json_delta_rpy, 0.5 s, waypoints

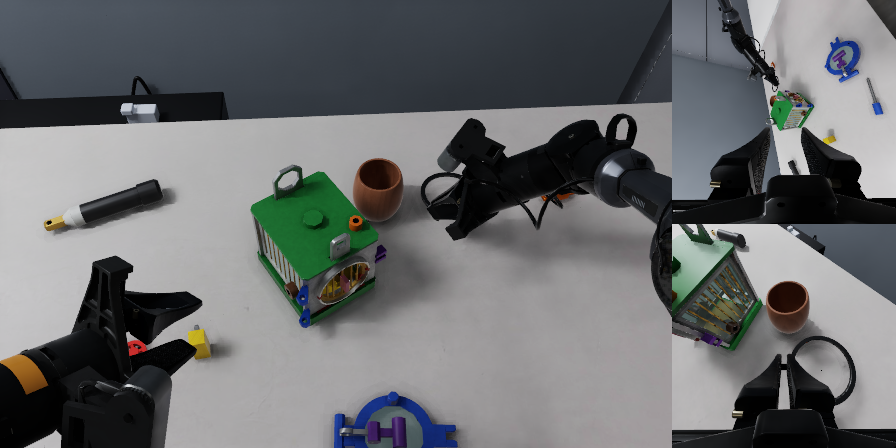R 478 -161 73, 29 59 -75, 81 -57 -13, 7. L 217 134 268, 60 -59 -54, -51 24 -83, 40. Camera -8 16 719, 59 -4 -81, -6 -100 0

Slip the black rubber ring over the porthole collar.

{"right": {"position": {"x": -85.3, "y": 41.1, "z": 53.5}, "rotation": {"roll": 8.2, "pitch": 14.4, "yaw": -31.9}, "grip": 0.00}, "left": {"position": {"x": 0.0, "y": -0.2, "z": 0.1}, "grip": 0.41}}
